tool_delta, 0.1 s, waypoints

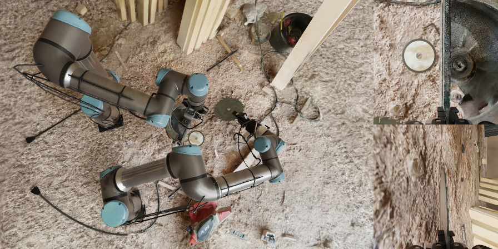R 289 1105 334, -59 41 70, -25 -91 33, 3. L 41 933 296, 0 100 -1, -91 0 43, 8. Camera 1172, 0 97 23, 100 0 0

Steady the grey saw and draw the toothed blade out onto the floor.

R485501505500496500497 L500500499500500500492
